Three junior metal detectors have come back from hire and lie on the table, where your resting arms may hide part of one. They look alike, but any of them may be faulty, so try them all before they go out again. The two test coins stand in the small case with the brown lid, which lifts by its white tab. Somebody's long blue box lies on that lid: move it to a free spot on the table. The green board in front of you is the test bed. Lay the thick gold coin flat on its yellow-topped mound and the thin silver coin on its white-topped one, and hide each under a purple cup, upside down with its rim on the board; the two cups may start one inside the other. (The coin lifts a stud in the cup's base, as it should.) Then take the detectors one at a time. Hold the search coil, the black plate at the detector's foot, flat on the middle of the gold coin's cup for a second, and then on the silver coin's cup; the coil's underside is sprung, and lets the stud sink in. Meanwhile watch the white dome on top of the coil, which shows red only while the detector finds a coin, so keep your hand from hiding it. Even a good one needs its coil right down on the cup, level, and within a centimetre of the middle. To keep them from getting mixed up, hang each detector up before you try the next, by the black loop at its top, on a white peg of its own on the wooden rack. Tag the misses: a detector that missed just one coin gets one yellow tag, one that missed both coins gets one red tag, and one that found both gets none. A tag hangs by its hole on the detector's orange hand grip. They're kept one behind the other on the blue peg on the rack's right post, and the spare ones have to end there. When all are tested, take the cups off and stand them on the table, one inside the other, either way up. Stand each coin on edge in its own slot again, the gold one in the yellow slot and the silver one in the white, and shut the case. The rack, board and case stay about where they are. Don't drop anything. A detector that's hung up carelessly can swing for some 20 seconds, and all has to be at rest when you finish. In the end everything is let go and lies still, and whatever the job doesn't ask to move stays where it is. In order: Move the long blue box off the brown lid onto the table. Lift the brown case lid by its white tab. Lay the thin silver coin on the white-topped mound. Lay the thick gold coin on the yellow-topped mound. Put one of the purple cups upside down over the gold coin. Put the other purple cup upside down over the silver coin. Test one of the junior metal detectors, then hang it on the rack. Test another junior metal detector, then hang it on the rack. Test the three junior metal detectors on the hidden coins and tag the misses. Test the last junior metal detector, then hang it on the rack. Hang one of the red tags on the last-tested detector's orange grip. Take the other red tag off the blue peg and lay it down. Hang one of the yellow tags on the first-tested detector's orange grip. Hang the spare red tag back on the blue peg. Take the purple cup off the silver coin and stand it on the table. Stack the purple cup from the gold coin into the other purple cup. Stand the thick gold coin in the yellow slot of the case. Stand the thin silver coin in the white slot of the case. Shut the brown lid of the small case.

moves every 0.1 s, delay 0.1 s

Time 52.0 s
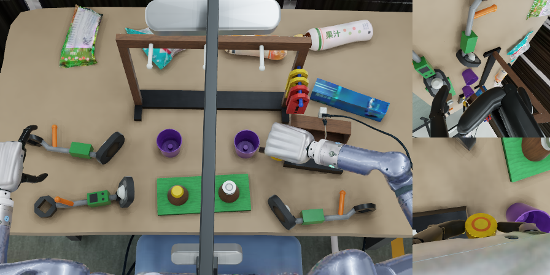C568 R545799357492600500404492527039e610732282 L406775350564560549486447583099e384711272

R469491490485504507490
R469493490485504507490
R469494490485505507490e493501514
R469496490484505507490e492503513
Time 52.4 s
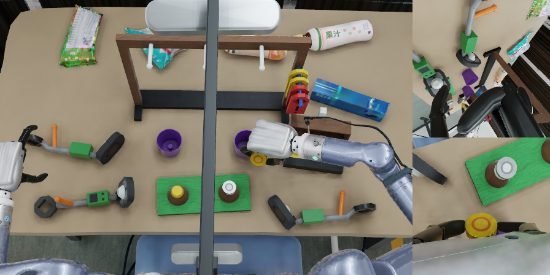C568 R533795353480595478408489536039e609729288 L406775350564560549486447583099e384711272

R469498490485504507490
R469500490485504507490
R469501489484504508490
R468502490484505508490
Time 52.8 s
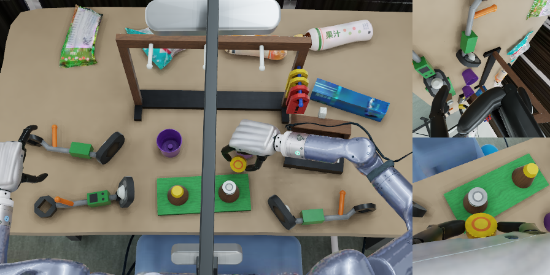C568 R520794349468585459412489545039e605731294 L406775350564560549486447583099e384711272

R468504489484505508490
R468506489484504508490
R468507489483504508490
R467507488483504508490
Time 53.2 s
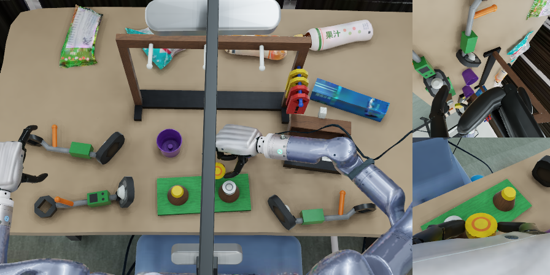C568 R508795345455570444416490554039e599735298 L406775350564560549486447583099e384711272

R467507487483504508490
R470507488485504507490
R475506490487504506490
R480505492489503505490
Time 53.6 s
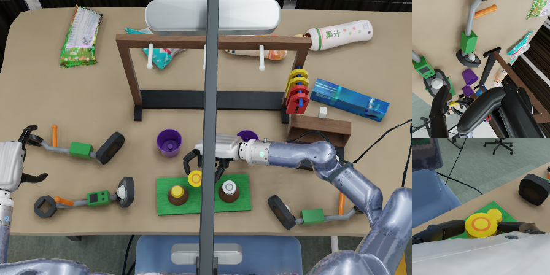C568 R495798341445551433421495561039e591740301 L406775350564560549486447583099e384711272

R489503496494502503490
R490502496495501502490
R490503496495501503490
R489503495495501503490
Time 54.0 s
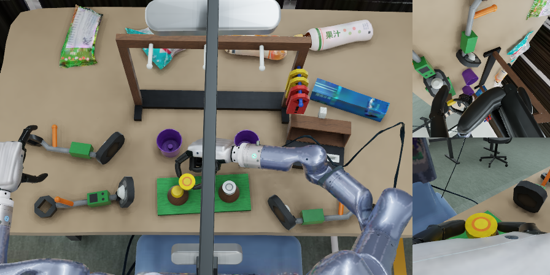C568 R490799339441542431423497564039e587743301 L406775350564560549486447583099e384711272

R491501496495501502490
R492501497496501502490
R493502497497501502490
R493501497497501502490
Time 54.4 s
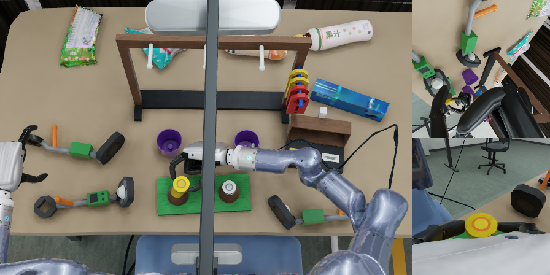C568 R487800338439536429424499565039e584745301 L406775350564560549486447583099e384711272

R493501498496501502490
R495501498497501501490
R497500498
hold
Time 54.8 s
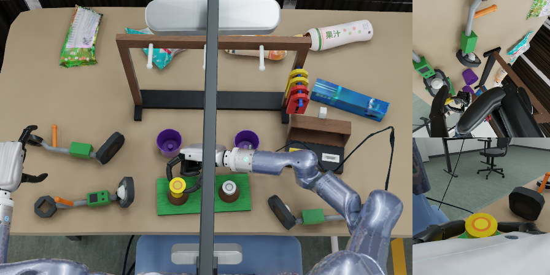C568 R485800338438532429425500566039e583746301 L406775350564560549486447583099e384711272

hold
hold
R500505498
R499508498
R499508499
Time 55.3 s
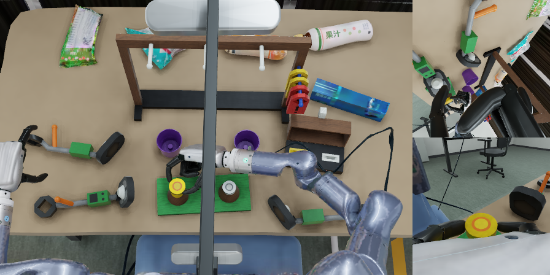C568 R485802337438532429425500566039e582747301 L406775350564560549486447583099e384711272

R499506500
R499505500
R498504499
R498505499
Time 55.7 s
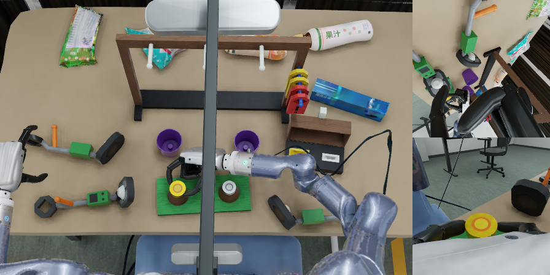C568 R485805337438532429425500566039e580748300 L406775350564560549486447583099e384711272

R498503500
R499502500501500500523
R500502500501500499523
R501502500501500500514e502497503
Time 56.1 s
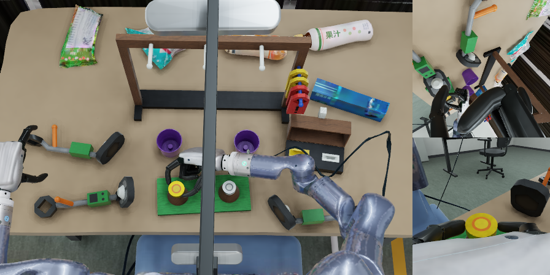C568 R484805337437532429425499566045e579749300 L406775350564560549486447583099e384711272

R501501499500500500505
hold
hold
hold
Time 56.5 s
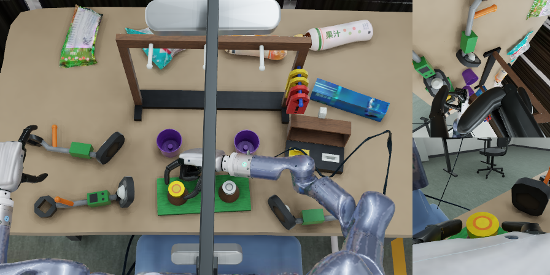C568 R484806336437532429425500566052e580748301 L406775350564560549486447583099e384711272

hold
hold
hold
hold
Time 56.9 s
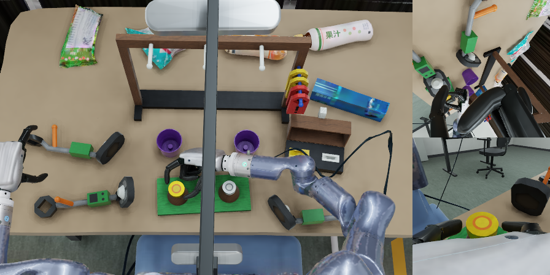C568 R485806337437532429425499566052e580748301 L406775350564560549486447583099e384711272

hold
R507494512502500499505
R514488523503501497505
R511489520502501498500
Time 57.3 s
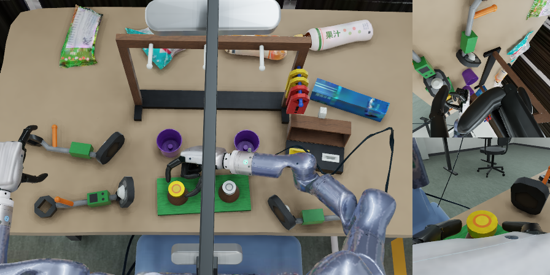C568 R486804339438534429425500566053e581746302 L406775350564560549486447583099e384711272

R502486520507503494513
R497480525511504490513
R498479531514505487517
R498484531514505486512
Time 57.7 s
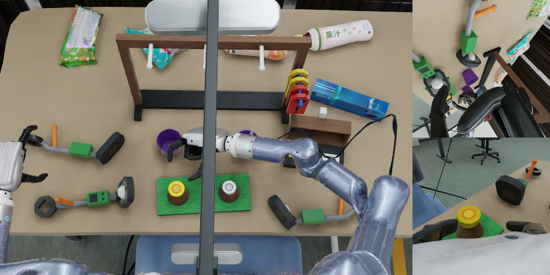C568 R487797349438547437428500570065e585738308 L406775350564560549486447583099e384711272

R496491529514504486513
R495497529514504486509
R494505526513504486508
R494509521511503488506
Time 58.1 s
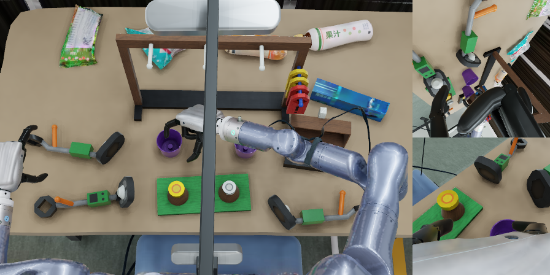C568 R485794361446569452433500575078e583722318 L406775350564560549486447583099e384711272

R495510516508502491500
R496508513506502493505
R497507510505501494505
R497506507504501495500
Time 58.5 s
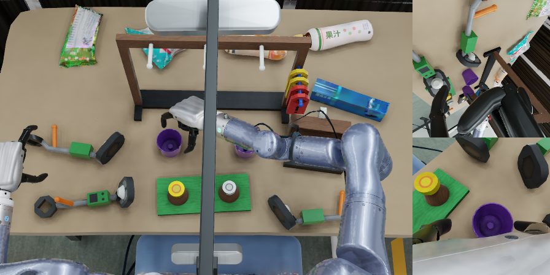C568 R484798368454580462436500576082e573715324 L406775350564560549486447583099e384711272

R498506506503501496500
R498505504502501497500
R498505504502501497500
R498504504502500497500
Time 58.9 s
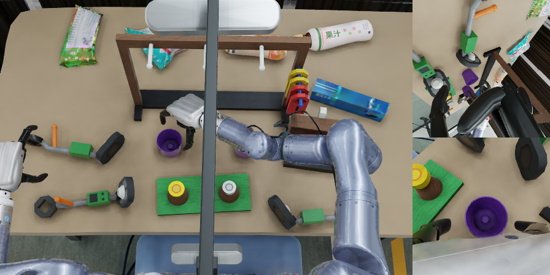C568 R483800370459584466437500577083e568712326 L406775350564560549486447583099e384711272

R498505504502500497500
R498504503
R499502500
hold
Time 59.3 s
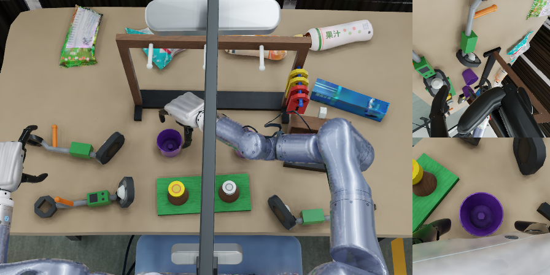C568 R482801372461587468437500578083e565712327 L406775350564560549486447583099e384711272

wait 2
R497506497
R496510495
R495511494
R498506498
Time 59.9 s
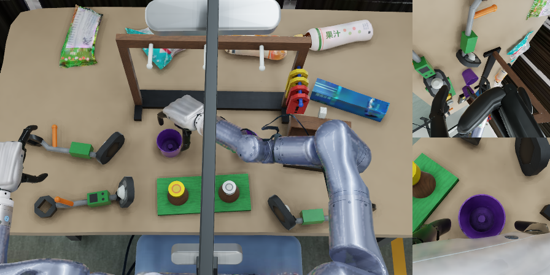C568 R481803371461587468437500577083e564714326 L406775350564560549486447583099e384711272

R498504499
R497505499
R496506498
R497505498
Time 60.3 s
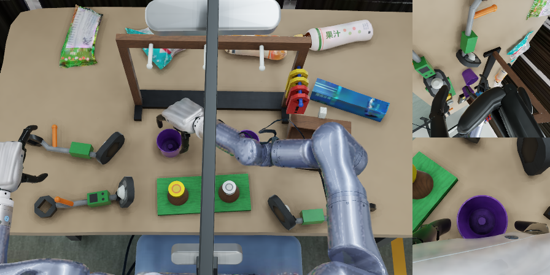C568 R480806370462587468437500578083e563716326 L406775350564560549486447583099e384711272

R497505498
R497504499
R498502499500500501461
R499500500500500501461
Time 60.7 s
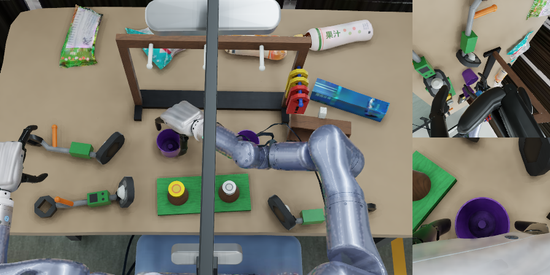C568 R479808369461587468437500578074e562718326 L406775350564560549486447583099e384711272

R499500500500500500484e496497501
R499500500500500500489e495496502
R500500500501500499489
R500500500500500500489
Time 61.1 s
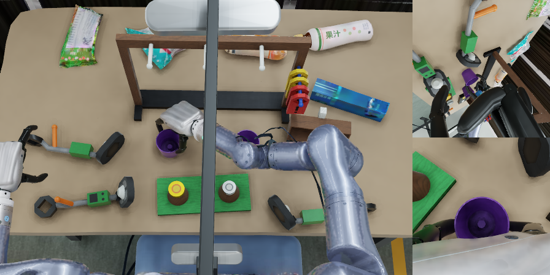C568 R479808369461587468437500578063e561717326 L406775350564560549486447583099e384711272

hold
hold
hold
hold
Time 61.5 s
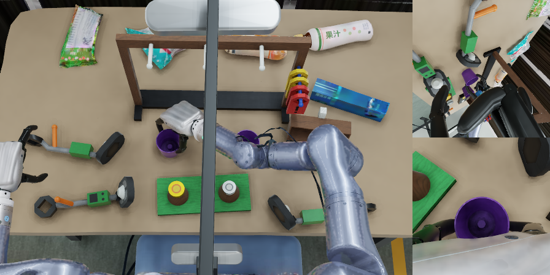C568 R479808369461586468437500578063e561717326 L406775350564560549486447583099e384711272

hold
hold
R503490499500501501490 L514497503500503495500
R505480499500502502490 L529494507501506491500
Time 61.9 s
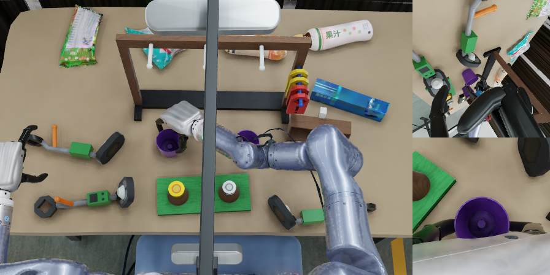C568 R479807369461586468437500578063e562717326 L407775350565559548486447583099e384711272

R505478502500502503490 L531494507501507491500
R512484500499505506490 L531494508501507490500
R519488496498507511490 L534493508501507489500
R520491497499507511490 L532494508501507490500
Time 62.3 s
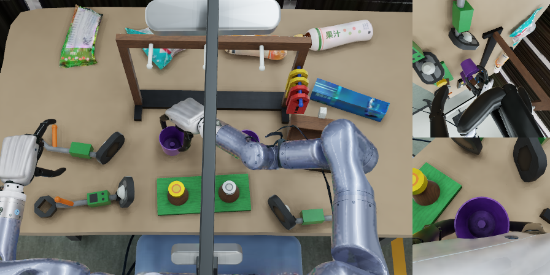C568 R483800368453583469441497580063e569714325 L419772353576548543486448584099e385712276

R520490498500508510490 L531494507500507490494
R521488497499508512490 L533494508500507490494
R520490497499507511490 L532494508501507491500
R521490498499507511490 L532494508501507490500
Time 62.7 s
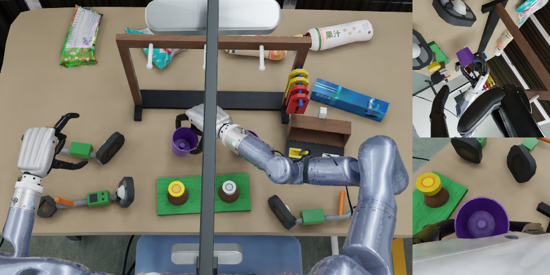C568 R491796366438574473450490586063e584721318 L432770356586537535487449585095e386715280

R519488496499507512490 L534493508501508489500
R519490498499507510490 L531494507501507491500
R516489498499506511490 L531494507501507491495
R517487498499506513490 L534493508501507489495
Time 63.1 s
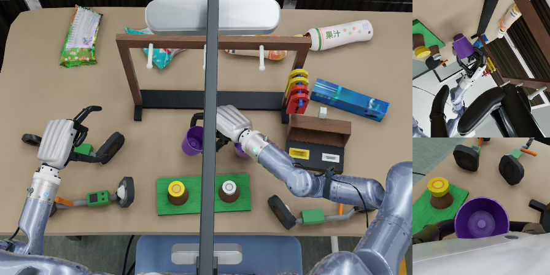C568 R499792364425562478461485591063e595728307 L444767359594523527488450586094e389719285

R517489499499505511490 L531494507501507491500
R516488500500505511490 L531494507501507491500
R517485501500505512490e508520464 L533493508501507490500
R517489501500504510490e507510475 L532494507501507490500
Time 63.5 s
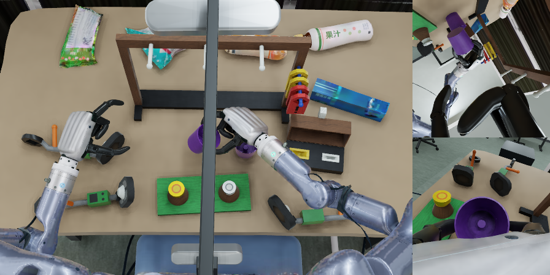C568 R505787364413546483471481594063e601736294 L457765362598509517489451586090e393724290

R516488502501504509490 L531494507501507490500
R515486501501504511490 L534494508501507490500
R514488501500504510490 L532494507501506491500
R513488501500503510490 L532494507501507491494
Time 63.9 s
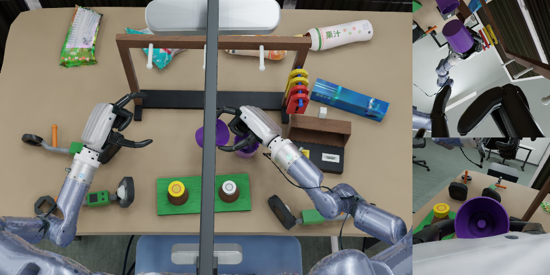C568 R511781364406530488481478596063e604737288 L469762365600495508490451587090e399730296

R513485502499503513490 L533493508501507490494
R512487502500502510490 L531494507501507491500
R508486501500501511490 L532494507500507490500
R508484502500501513490 L534494508501507490500
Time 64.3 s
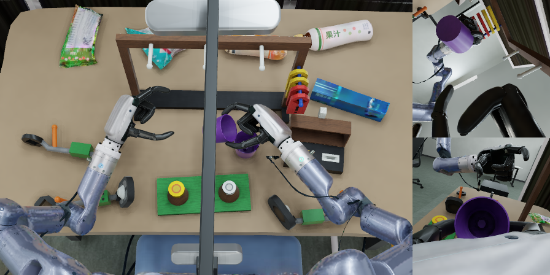C568 R515775364401513491488478597063e605735288 L482759368598481498492452587084e407735301

R507487502500501511490 L532495507501506491500
R505484502499500513490 L517497504501503496500
R504480503498500517490 L505499501
R500480505498499518490
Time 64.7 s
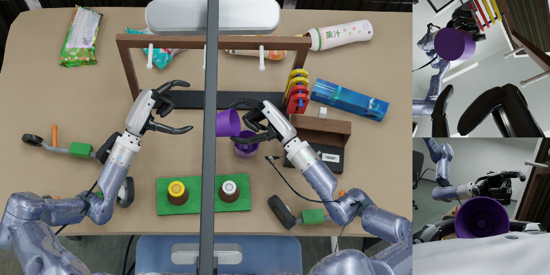C568 R518769365401493492493479597063e604735290 L491758370596472492493452587084e415739305

R496482505497498518490
R491485505497497516490
R490488505497496513490
R490491504498496511490
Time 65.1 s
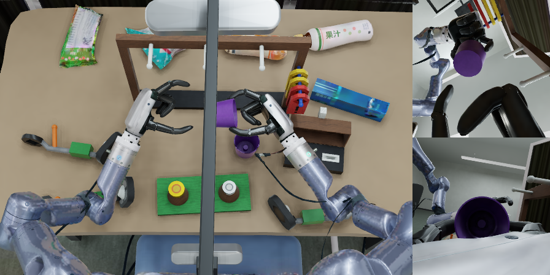C568 R516762367406468490495483598063e599738293 L491758370596472492493451587084e415739305

R492493504498497508490
R493495503498498506490
R495495503499499506490
R495495503499499506490
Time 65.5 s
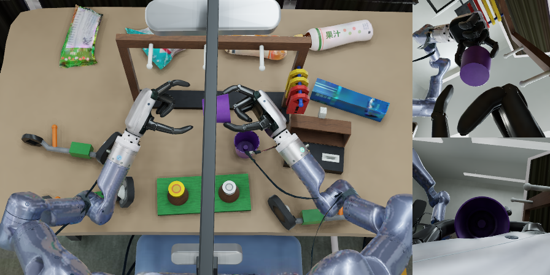C568 R513759369411457487493485599063e595740297 L491758370596472492493451587084e415739305

R495495503499498505490
R495495503499498505490
R496496502499499504490
R497498501
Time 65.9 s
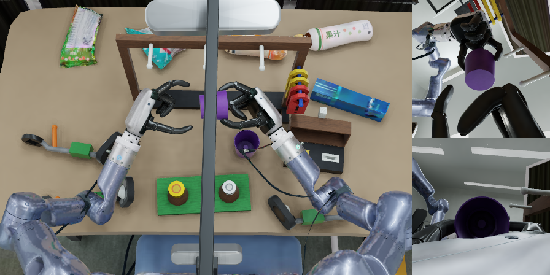C568 R511758370414450486492487599063e592742298 L491758370596472492493451587084e415739305

hold
hold
R501498501
R501498501
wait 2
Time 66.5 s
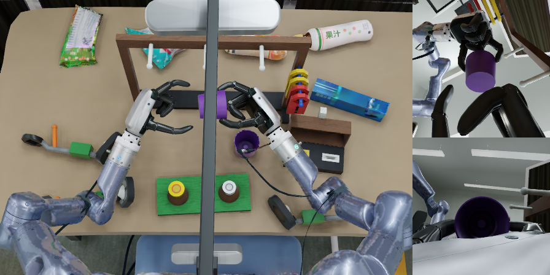C568 R511757370415449486492487599063e591742299 L491758370596472492493451587084e415739305

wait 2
L507498499
L513496499
L514497499
L508499500
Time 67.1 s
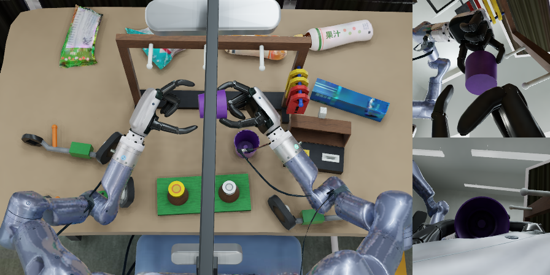C568 R511757370415449486492487599063e591742299 L494756369596472491493451587084e416740305

L506499500
L507499500
L508499499
L507499499
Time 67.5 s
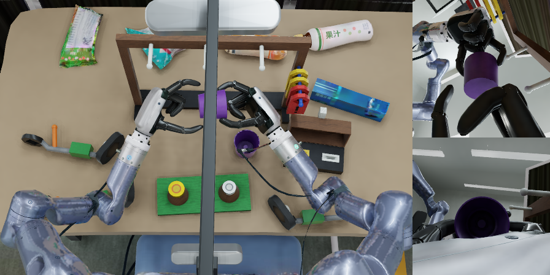C568 R511757370415449486492487599063e591742299 L497756369595472491493451587084e417740306

L507499500
L507500500
L505500500
L502501500499500500460
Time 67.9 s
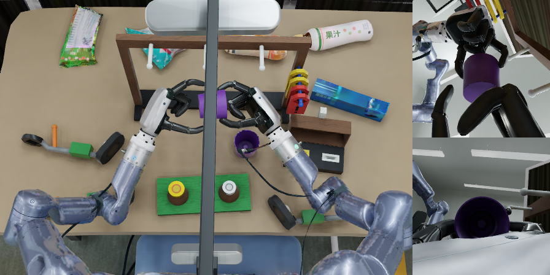C568 R511757370415449486492487599063e591742299 L500755369595471491493451587084e418740306

L500501501499500500460
L499501501499500500482
L499501501499500501489
L499501501499500501489
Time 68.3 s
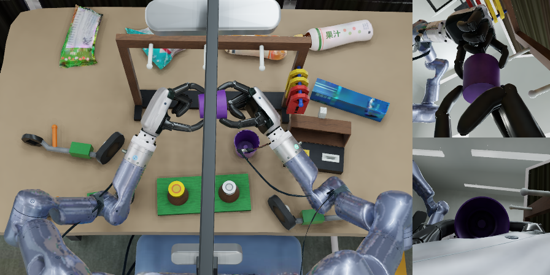C568 R511757370415449486492487599063e591742299 L500755369595471491493451587054e418740306

L499502501500500500489
L499502501
L500501500
hold
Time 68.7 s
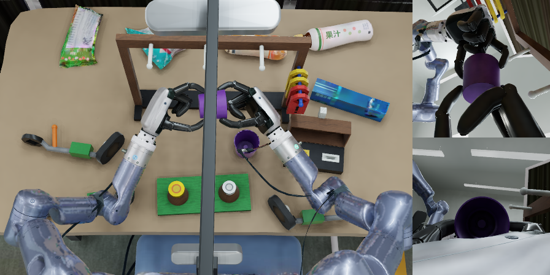C568 R511757370415449486492487599063e591742299 L500755369595471491494452587054e418740306

hold
R500500500500500500530
R500500500500500500530
R500500500500500500519
